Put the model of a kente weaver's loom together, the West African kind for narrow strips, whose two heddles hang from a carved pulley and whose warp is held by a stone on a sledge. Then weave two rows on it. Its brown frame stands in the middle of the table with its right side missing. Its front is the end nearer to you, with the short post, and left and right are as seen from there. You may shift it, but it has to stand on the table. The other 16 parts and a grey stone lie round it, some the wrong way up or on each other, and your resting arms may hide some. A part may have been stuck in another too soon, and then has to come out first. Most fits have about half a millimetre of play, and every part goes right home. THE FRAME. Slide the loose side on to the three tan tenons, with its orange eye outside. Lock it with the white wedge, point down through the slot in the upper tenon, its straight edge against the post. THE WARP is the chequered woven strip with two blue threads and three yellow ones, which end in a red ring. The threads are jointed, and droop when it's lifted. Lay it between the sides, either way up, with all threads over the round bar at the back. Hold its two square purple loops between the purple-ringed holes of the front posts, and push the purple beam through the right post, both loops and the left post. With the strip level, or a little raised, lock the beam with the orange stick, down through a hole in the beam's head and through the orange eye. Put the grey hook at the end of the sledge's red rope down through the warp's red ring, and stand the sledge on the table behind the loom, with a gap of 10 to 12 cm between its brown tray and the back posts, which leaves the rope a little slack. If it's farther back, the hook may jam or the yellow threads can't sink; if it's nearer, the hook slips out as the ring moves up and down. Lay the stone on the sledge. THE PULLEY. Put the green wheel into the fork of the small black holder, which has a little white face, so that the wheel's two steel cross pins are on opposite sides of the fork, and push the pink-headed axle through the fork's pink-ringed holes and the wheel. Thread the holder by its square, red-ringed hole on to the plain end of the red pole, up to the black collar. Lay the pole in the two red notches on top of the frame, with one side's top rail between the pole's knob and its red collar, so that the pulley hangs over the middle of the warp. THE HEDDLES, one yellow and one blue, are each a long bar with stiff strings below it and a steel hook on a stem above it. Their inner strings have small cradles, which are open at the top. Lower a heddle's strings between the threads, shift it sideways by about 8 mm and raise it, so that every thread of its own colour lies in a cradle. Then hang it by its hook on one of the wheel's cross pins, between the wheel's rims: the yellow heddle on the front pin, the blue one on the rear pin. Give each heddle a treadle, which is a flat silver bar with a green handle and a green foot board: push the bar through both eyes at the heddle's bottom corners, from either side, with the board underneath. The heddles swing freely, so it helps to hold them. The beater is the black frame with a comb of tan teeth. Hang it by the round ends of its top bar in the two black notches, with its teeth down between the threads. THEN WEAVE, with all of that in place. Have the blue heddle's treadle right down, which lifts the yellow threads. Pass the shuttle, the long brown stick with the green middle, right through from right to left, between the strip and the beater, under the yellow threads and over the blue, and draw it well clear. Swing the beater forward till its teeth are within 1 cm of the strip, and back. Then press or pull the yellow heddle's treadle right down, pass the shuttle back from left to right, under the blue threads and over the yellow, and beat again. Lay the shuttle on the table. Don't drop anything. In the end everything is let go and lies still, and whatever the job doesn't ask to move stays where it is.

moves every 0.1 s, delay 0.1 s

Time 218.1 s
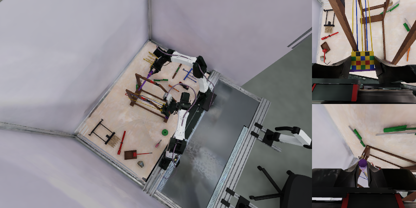C574 R489789404446584489576543452024 L514771320424558529547520586072

R495482503503499506490 L507518493493501496490
R495484502503499506490 L507518493493501496490
R496484502503499506490 L507518493493501496490
R495484502503500506490 L507518493493501496490
R496484502503500506490 L507518493493501496490
R496485502503499505490 L507518493493501496490
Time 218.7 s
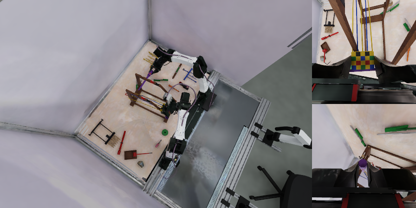C574 R489788404445583490576544452024 L514771320424558529547520586072

R496485501502499505490 L507518493493501496490
R496485502502499505490 L507518493493501496490
R496485502502499505490 L507518493493501496490
R496485502502499505490 L507518493493501496490
R496485502502499505490 L507518493493501496490
R496485501502499505490 L507518493493501496490
R496485501502500505490 L507518493493501496490
R496485501502500505490 L507518493493501496490
R496486502502500505490 L507518493493501496490
R496488501502499504490 L507518493493501496490
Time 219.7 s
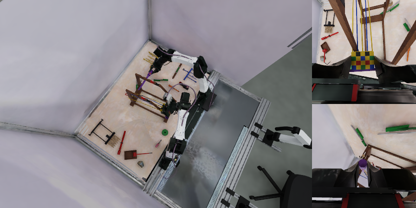C574 R488787404444583491575545452024 L514771320424558529547520586072

R497490501502499504490 L507518493493501496490
R497490501501499504490 L507518493493501496490
R497490501501500504490 L507518493493501496490
R497490501501500503490 L507518493493501496490
R497490501501500503490 L507518493493501496490
R497491501501499503490 L507518493493501496490
R497491501501499503490 L507518493493501496490
R497491501501499503490 L507518493493501496490
R497491501501500503490 L507518493493501496490
R497491501501500503490 L507518493493501496490
R497491501501500503490 L507518493493501496490
R497491501501499503490 L507518493493501496490
R497491501501499503490 L507518493493501496490
R497491501501499503490 L507518493493501496490
R497491501501500503490 L507518493493501496490
R497492501501500503490 L507518493493501496490
R498492500501500503490 L507518493493501496490
R498493500 L507518493493501496490
